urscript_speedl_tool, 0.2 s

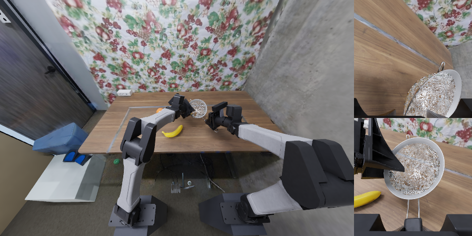R 204 512 442, -46 46 76, 86 1 52, 27. L 100 503 529, 49 50 71, 67 -74 5, 51. Camera 634, -1 73 69, 100 2 0

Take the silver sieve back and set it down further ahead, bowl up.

speedl(in_tool([-0.001, 0.000, 0.000, 0.00, 0.00, 0.00]), a=5) # right
rq_move(255) # right
speedl(in_tool([0.000, -0.001, -0.016, 0.01, 0.01, 0.00]), a=5) # left
rq_move(85) # left
